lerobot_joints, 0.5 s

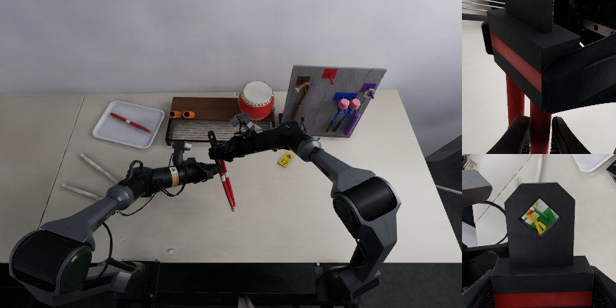R joints 26 114 -79 78 57 -64, 341 61 198, -1 90 -43, 70 -30 -65, 56. L joints -16 88 -37 82 -44 -104, 293 64 181, 37 -81 -45, -41 -58 70, 12. Camera 0 0 850, 45 3 -89, 2 -100 -2
{"right_j1.pos": 26.4, "right_j2.pos": 114.2, "right_j3.pos": -79.2, "right_j4.pos": 77.8, "right_j5.pos": 57.0, "right_j6.pos": -63.8, "right_grip.pos": 59, "left_j1.pos": -16.3, "left_j2.pos": 87.6, "left_j3.pos": -37.3, "left_j4.pos": 81.9, "left_j5.pos": -44.3, "left_j6.pos": -104.4, "left_grip.pos": 13}

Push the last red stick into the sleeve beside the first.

{"right_j1.pos": 26.4, "right_j2.pos": 114.6, "right_j3.pos": -79.5, "right_j4.pos": 77.6, "right_j5.pos": 57.4, "right_j6.pos": -63.8, "right_grip.pos": 15, "left_j1.pos": -16.2, "left_j2.pos": 87.5, "left_j3.pos": -37.4, "left_j4.pos": 81.3, "left_j5.pos": -44.2, "left_j6.pos": -104.1, "left_grip.pos": 0}
